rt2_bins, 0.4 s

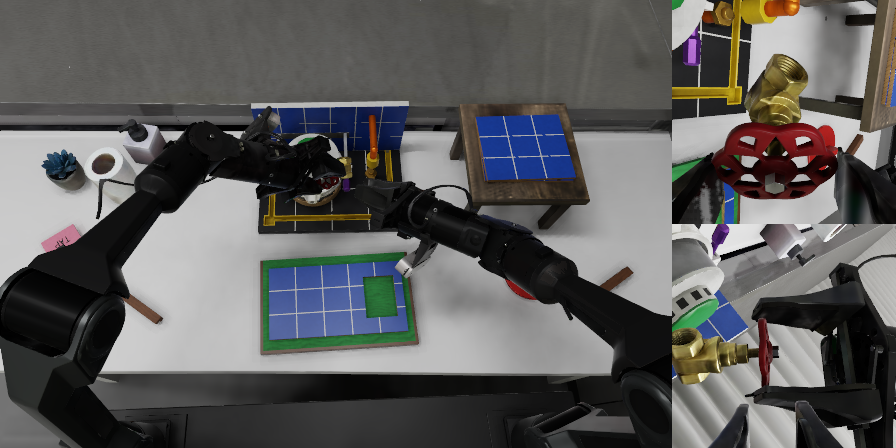R 344 -47 224, 56 78 -27, -52 58 62, 19. L 385 15 197, 20 -72 -66, 8 -66 75, 53. Camera 3 5 849, 42 -1 -91, -2 -100 0

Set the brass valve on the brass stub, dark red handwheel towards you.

0 135 112 147 149 156 90 203 129 129 132 152 88 142 223
